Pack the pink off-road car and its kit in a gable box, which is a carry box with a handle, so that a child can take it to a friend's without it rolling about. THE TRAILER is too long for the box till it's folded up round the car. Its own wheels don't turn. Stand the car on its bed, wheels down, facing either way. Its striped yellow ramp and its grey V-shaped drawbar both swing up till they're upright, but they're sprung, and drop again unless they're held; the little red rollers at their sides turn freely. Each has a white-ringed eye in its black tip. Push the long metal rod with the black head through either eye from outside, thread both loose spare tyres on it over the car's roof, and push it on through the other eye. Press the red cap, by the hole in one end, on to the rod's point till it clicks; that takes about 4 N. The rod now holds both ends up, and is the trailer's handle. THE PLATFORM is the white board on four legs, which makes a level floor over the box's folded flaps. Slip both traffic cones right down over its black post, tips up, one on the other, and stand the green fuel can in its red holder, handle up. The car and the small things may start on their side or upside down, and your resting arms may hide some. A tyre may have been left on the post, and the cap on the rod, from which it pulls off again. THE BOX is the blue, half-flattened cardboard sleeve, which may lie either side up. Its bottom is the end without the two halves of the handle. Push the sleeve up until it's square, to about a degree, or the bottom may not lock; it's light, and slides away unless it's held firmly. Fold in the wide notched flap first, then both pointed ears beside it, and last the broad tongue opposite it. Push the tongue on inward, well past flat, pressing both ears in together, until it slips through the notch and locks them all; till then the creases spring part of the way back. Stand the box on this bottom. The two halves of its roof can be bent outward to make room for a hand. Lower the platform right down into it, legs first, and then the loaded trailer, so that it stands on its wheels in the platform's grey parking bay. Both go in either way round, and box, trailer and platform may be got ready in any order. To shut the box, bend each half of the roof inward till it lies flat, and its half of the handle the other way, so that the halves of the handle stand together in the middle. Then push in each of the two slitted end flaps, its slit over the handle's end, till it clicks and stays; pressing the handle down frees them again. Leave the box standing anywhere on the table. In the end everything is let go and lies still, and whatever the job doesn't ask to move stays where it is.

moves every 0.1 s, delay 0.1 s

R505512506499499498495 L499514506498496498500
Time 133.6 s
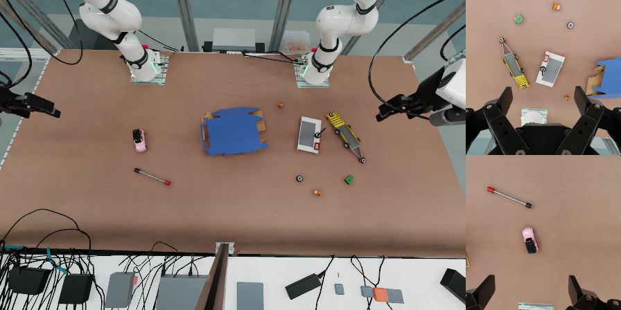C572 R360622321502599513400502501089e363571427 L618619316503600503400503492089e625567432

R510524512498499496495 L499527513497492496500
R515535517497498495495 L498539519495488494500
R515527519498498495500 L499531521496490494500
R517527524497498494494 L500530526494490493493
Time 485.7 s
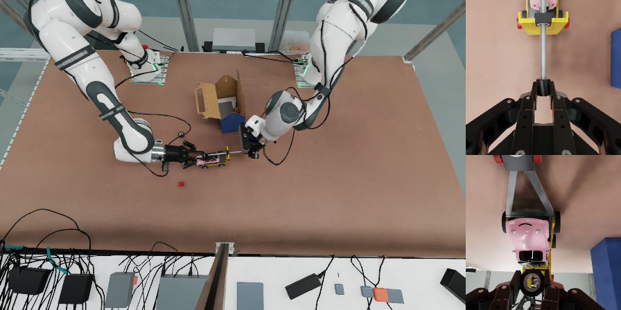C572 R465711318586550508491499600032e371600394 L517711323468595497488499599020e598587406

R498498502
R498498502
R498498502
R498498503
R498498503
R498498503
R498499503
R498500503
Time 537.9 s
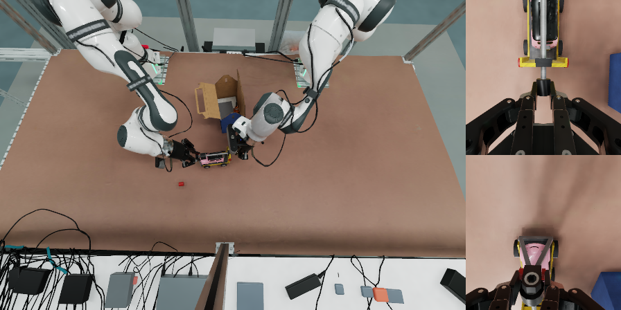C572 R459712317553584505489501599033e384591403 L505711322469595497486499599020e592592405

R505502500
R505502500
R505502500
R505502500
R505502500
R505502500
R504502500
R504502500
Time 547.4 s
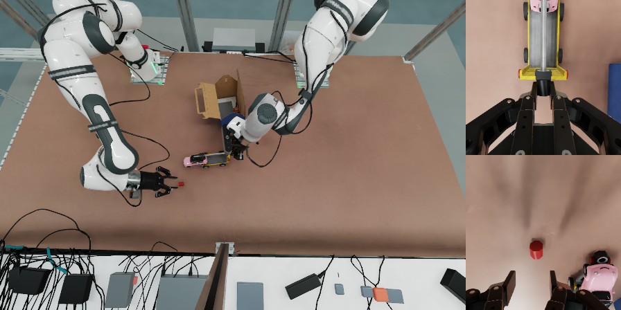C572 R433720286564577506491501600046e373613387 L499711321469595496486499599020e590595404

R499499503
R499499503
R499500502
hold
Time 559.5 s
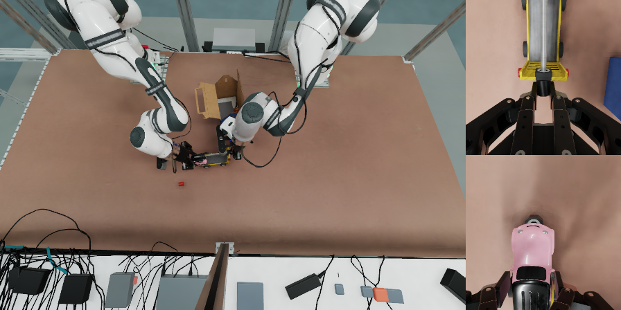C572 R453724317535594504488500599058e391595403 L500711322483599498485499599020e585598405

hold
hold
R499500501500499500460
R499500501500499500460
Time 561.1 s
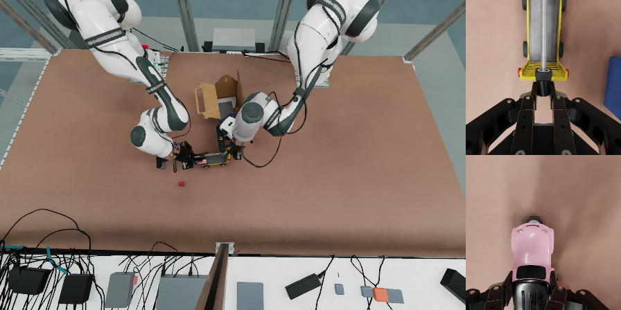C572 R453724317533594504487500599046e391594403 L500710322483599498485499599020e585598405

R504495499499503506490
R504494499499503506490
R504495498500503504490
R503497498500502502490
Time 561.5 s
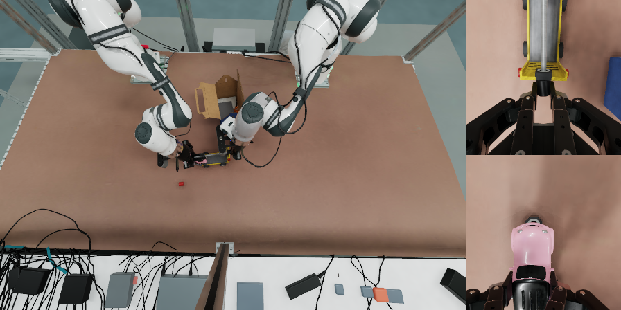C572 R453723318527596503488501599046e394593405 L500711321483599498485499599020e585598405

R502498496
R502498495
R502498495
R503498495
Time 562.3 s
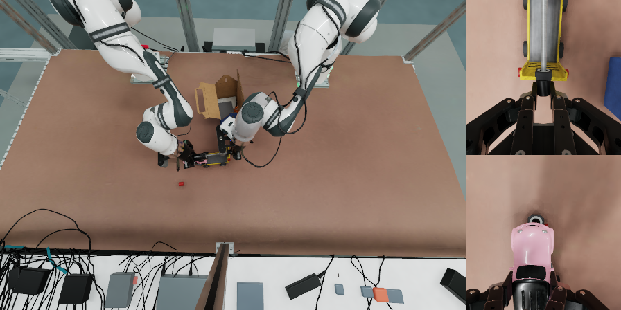C572 R453722317526597502490500599046e395593406 L500711322483599498485499599020e585598405

R500502499
R500502499
R500502499
R500502499
R500502499
R500502499
R500502499
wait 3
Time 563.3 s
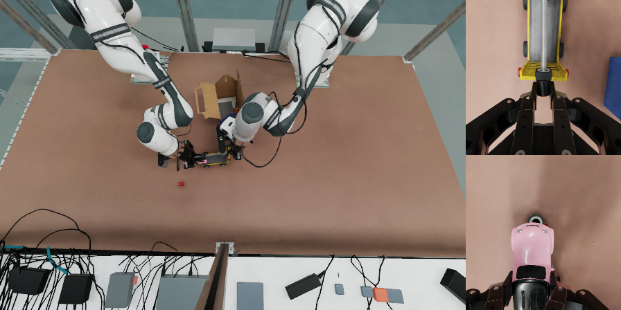C572 R453722317526597502490500599046e395593405 L500711322483599498485499599020e585598405

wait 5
R504500501
R509500502500500501490
R513499503
R516500504
R519500504501500501490
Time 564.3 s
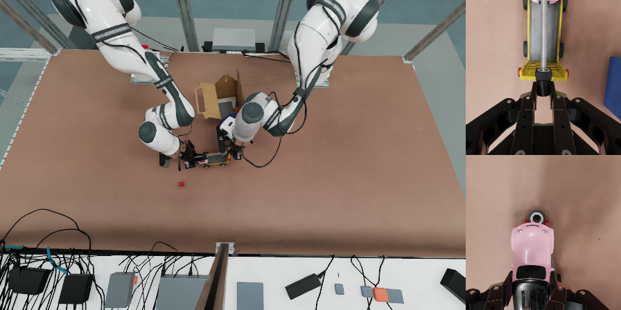C572 R455722317525597502489501599046e396594406 L500711321483599498485499599020e585598405

R520501503
R522501502
R524501502
R526501502
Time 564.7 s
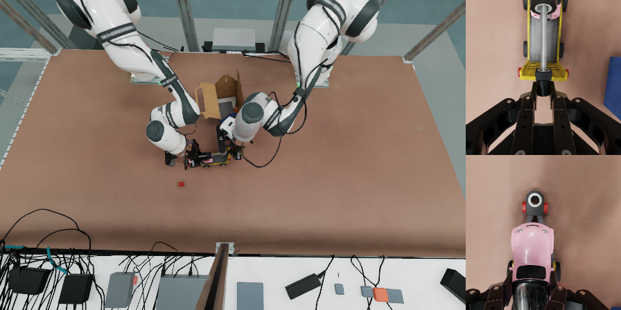C572 R462722318525597503489500599046e398595406 L500711321483599498485499599020e585598405

R526501502
R526501502
R524501501
R518501501
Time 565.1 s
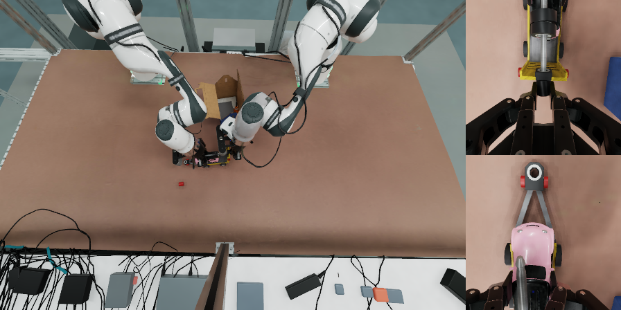C572 R469722319525597503489500599046e401597406 L500711321483599498485499599020e585598405

R515501500
R512501500
R511501500
R510500500
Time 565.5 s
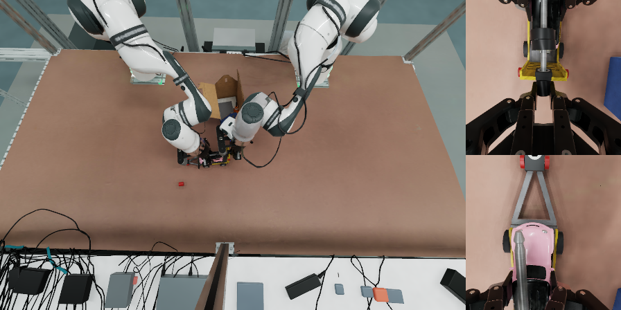C572 R474722320525597503489500599046e403599406 L500711321483599498485499599020e585598405

R510500500
R510500501
R511500501
R508501501
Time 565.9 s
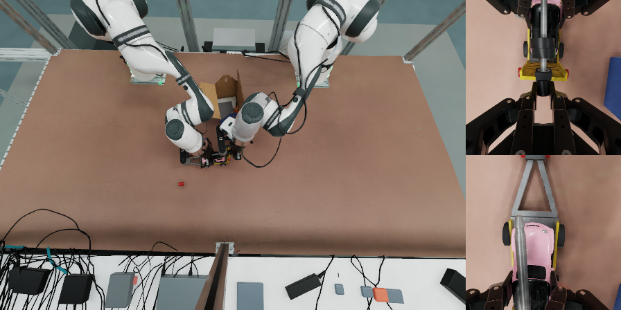C572 R477722320525597503489500599046e404600406 L500711321483599498485499599020e585598405

R505501500
R502501500
hold
hold
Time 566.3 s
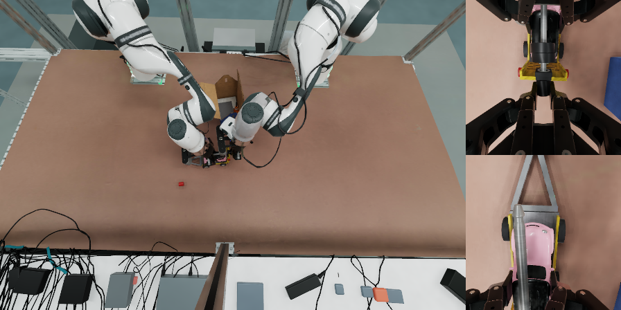C572 R478722320525597503489500599046e405601406 L500711321483599498485499599020e585598405

hold
hold
R501501500
R501503500
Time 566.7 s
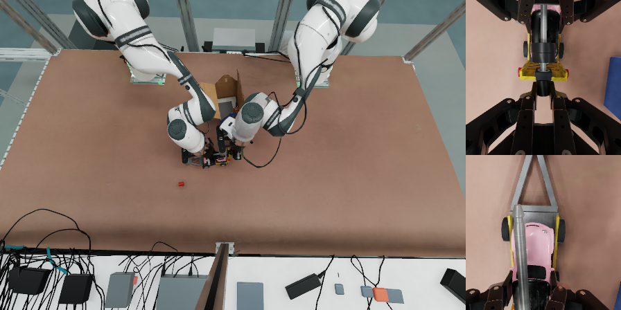C572 R478722320525597503489500599046e405601406 L500711321483599498485499599020e585598405

R500504500
R500505499
R500504499
R499504499
R499504499
R499503499
R499503499
R499503499
R499503499
R499503499
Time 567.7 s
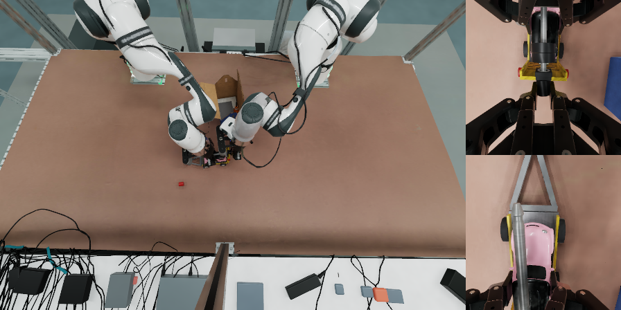C572 R479723320524597503489499599046e405601406 L500711321483599498485499599020e585598405

R500503499
R500503499
R500503499
R500503499500500500514
R500503499
R500503499
R500502499500500500496
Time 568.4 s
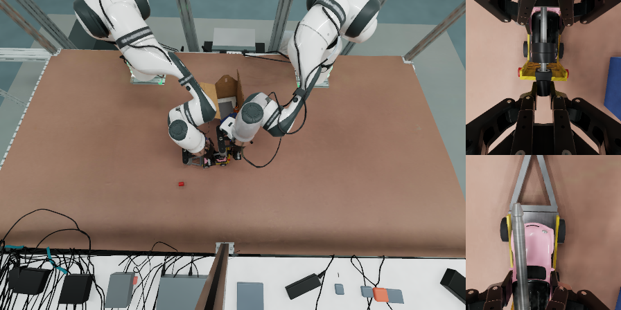C572 R478723320524597503490499599054e406602405 L500711321483599498485499599020e585598405

R501499499500500500485
R502494500499500499485
R502492500
R501493501
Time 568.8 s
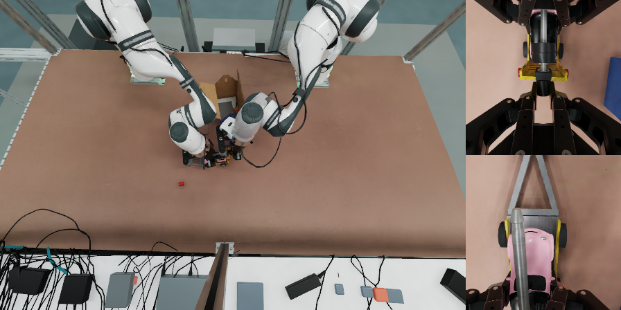C572 R478725319524597503490499599047e406603405 L500711321483599498485499599020e585598405

R501493502
R500494502
R500495503
R500495504
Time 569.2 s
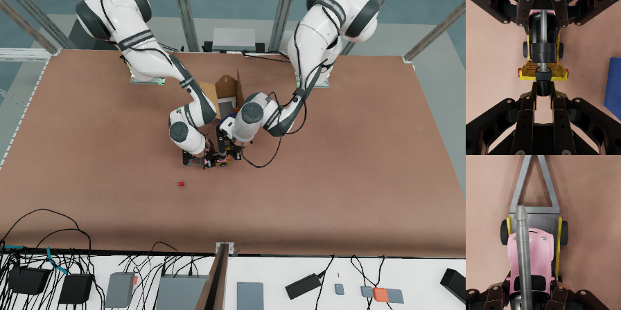C572 R479725319524597503490500599047e406603405 L500711321483599498485499599020e585598405

R499497504
R499498505501500500520
R499499505501500500520
R499500504501500500520
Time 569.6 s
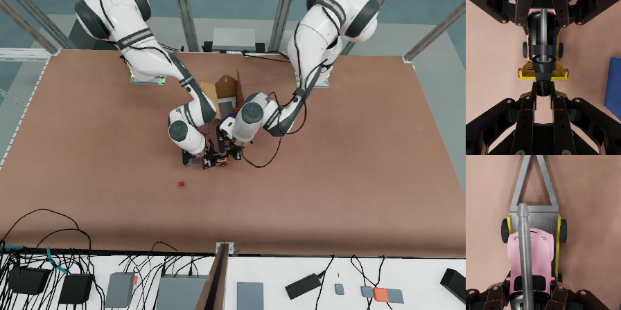C572 R479723319524597502490500599052e406602405 L500711321483599498485499599020e585598405

R499502504501500500508
R498503503
R499503501
R499502500
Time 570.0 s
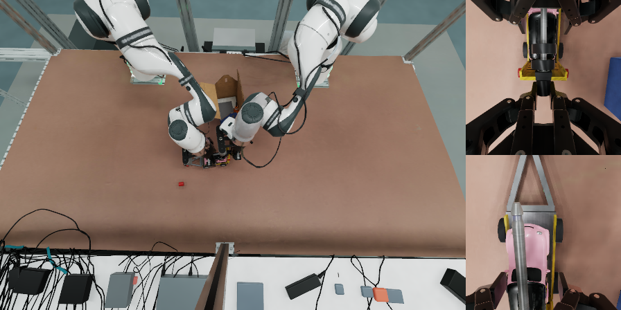C572 R478723320524597503490500599066e405601406 L500711321483599498485499599020e585598405

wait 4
R498490498
R495480498
R483474497 L501500500500501500490
R471472498501500499500
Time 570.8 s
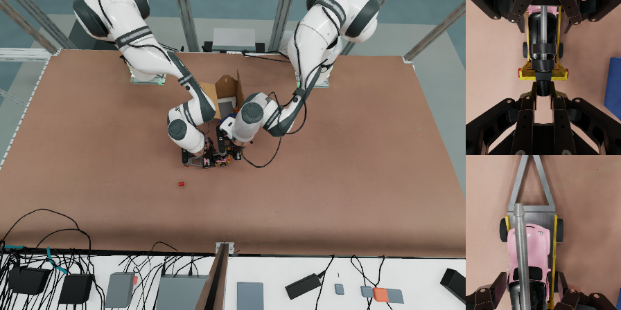C572 R478721319525597502490500599066e405600406 L500711321483599498485499599020e585598405

R458480500501500498500 L501500500500503500490
R449488501501499497500 L501500500500503500490
R452494503502499496500 L501500500500503500490
R454499503501499496495
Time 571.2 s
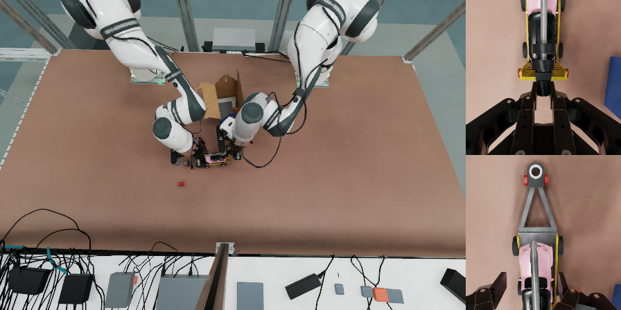C572 R467716317526597502491500600066e399595407 L500711321483599498486499599020e585598405

R459502502500499495495
R464502502500499495495
R476501502500499495500
R481501501499499496500
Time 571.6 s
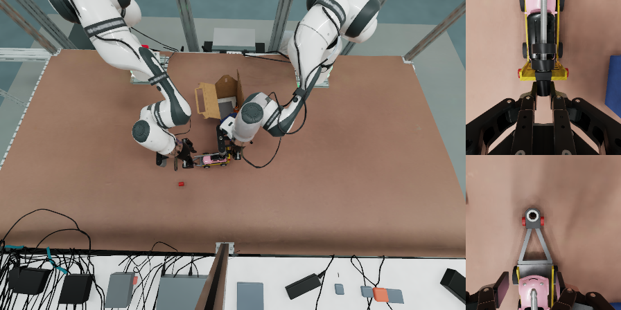C572 R453717317528596503492499600061e393591407 L500711321483599499488499599020e585598405

R486501500499499496500
R487502500499499496500
R488502500499499496500
R489501499499499496500
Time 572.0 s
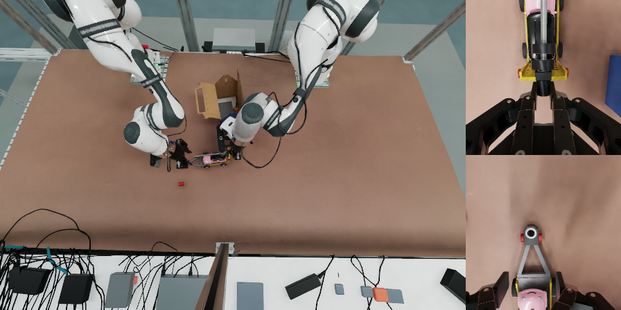C572 R447719317530595504491499600061e390590406 L500711321483599499488499599020e585598405

R491500499499499497500
R493499499499499497500
R494499499498500497500
R494499500498500497500
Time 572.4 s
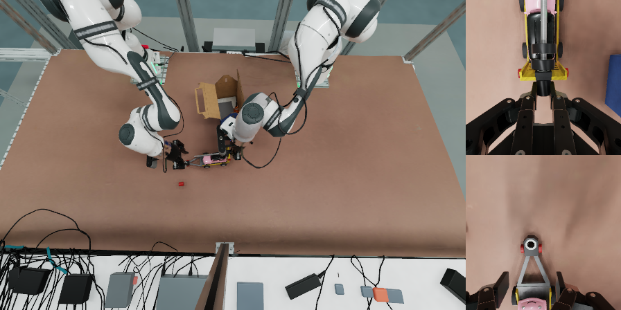C572 R443720316531595504491499600061e389590406 L500711321483599499488499599020e585598405

R495499500499499497500
R498498500499499497500
R500496500499499497500
R502496500499499497500
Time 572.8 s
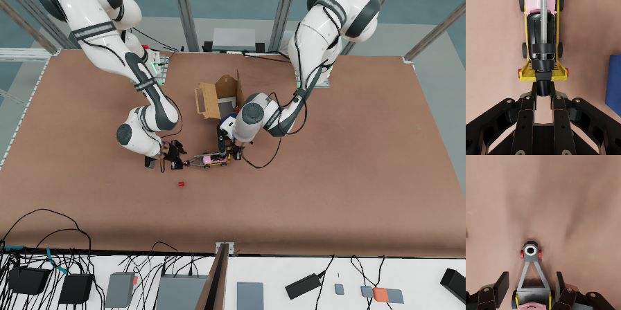C572 R441721316531595504492499600061e388590405 L500711321483599499488499599020e585598405

R503496500499499497500
R503496500
R501497500
R500498500
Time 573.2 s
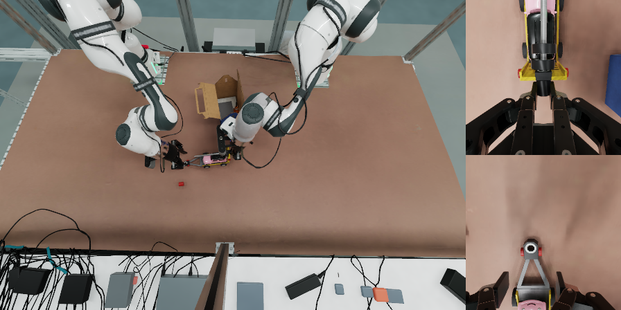C572 R442720316533594503491500600061e387590405 L500711321483599499488499599020e585598405

hold
hold
hold
hold
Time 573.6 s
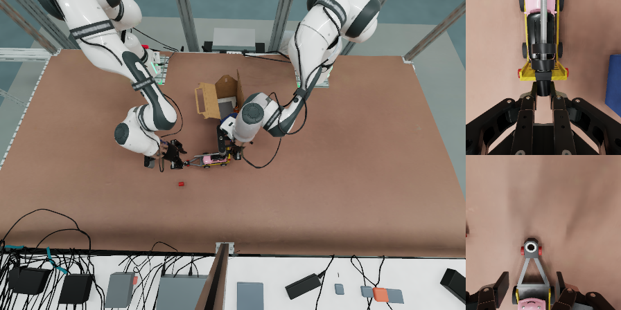C572 R442719316534594503491500600061e387590405 L500711321483599499488499599020e585598405

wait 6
R501514497500499500500
R503527495500497500500
R503535494500497500500
R503539494
R503534492
R504526490
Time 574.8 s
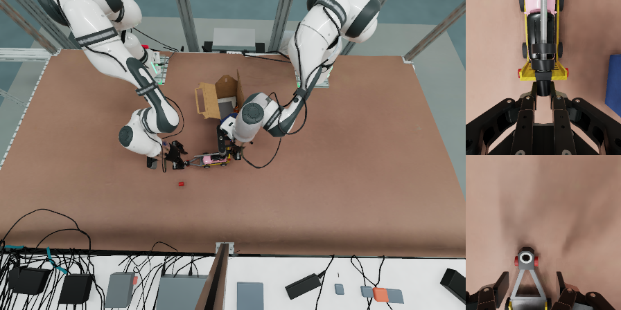C572 R441727318533594504488500599061e388592403 L500711321483599499488499599020e585598405

R505516489500500500490
R506509489500500499490
R506506490500500499490
R505505491
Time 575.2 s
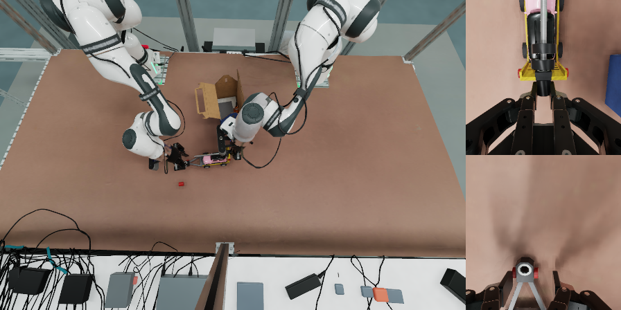C572 R441731317533594504488500599052e389595401 L500711321483599499488499599020e585598405

R505506492
R504506492
R504506493
R503506495
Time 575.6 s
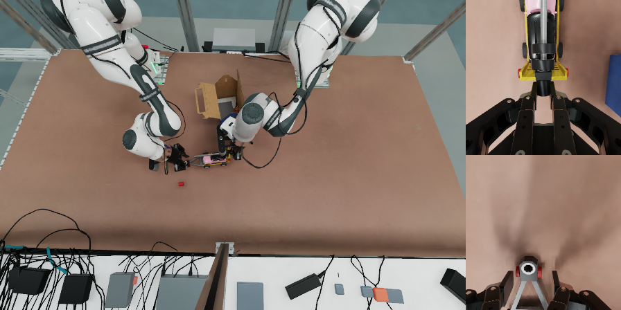C572 R442731316534594503488500599051e389596401 L500711321483598499488499599020e585598405

R502504497
hold
hold
R500497502500499500492
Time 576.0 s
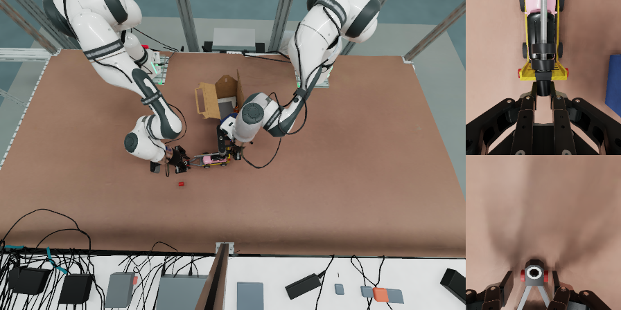C572 R443733314534594503489501599051e389598399 L500711321483598499488499599020e585598405

R499497503500499500492
R499497503500499500492
R499497503
R499497503
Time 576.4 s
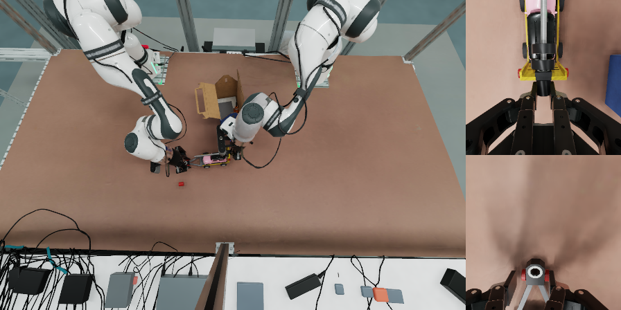C572 R443733314534594503488501599043e389598399 L500711321483598499488499599020e585598405

R499497503
R499497503
R499497503
R498497503
R498498503
R498499503500500501460
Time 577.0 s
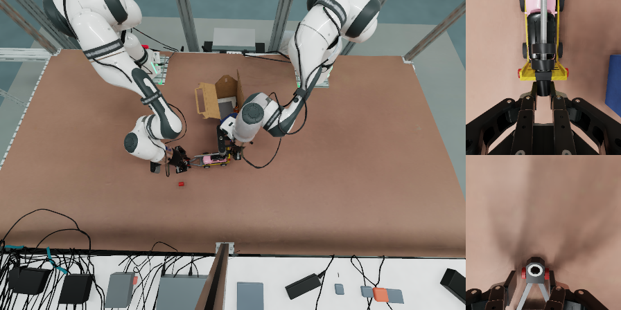C572 R443732314534594503488501599043e389597399 L500711321483598499488499599020e585598405

R498500503501500501460
R498501502500500501460
R499501501500500501468
R499501501500500501468
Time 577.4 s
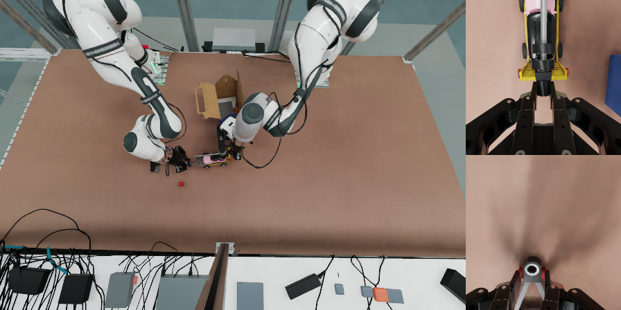C572 R443732315534594504488501599033e389597400 L500711321483598499488499599020e585598405

R499501501500500501468
R499501501
R499501501
R499501501
hold
R499494501501501498490
R499486502501501495490
R500479502501501492490
R502474502502501489490
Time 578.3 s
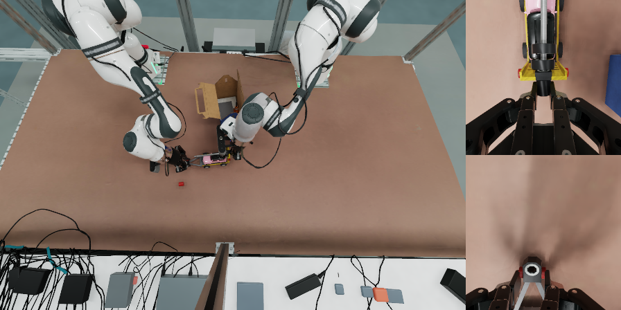C572 R443731315534594504488501599033e389597400 L500711321483598499488499599020e585598405

R505471502501501489490
R508471502501500490490
R511473501501500491490
R514475501500500492490
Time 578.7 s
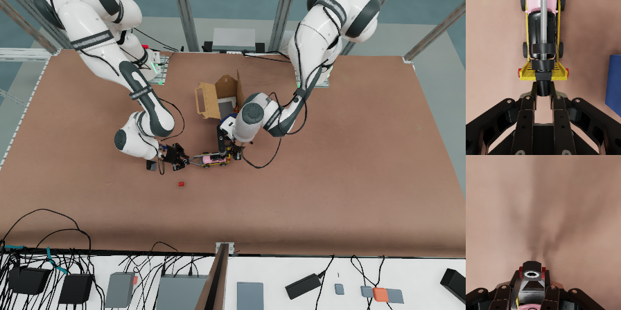C572 R443724316542591505489500599033e385593402 L500711321483598499488499599020e585598405

R517478501500500493490
R519479501500500493490
R520482501500499494490
R520484501501499494490
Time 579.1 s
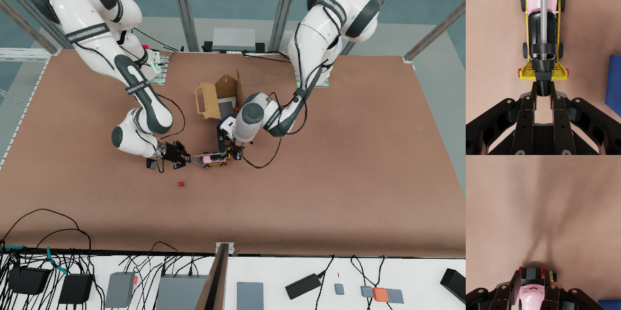C572 R447718316545589504490500599033e384590404 L500711321483599499488499599020e585598405

R516489501501500495490
R512492501501500495490
R510495500501500496490
R509496500501500496490
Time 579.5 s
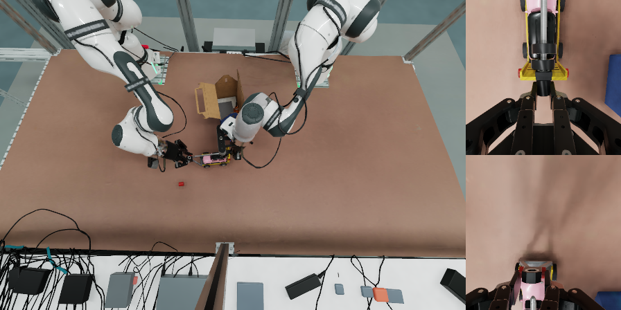C572 R449716317547588504490501599033e384589405 L500711321483599499488499599020e585598405

R508496500501500496490
R508496500501500496490
R507496499501499497490
R505497498
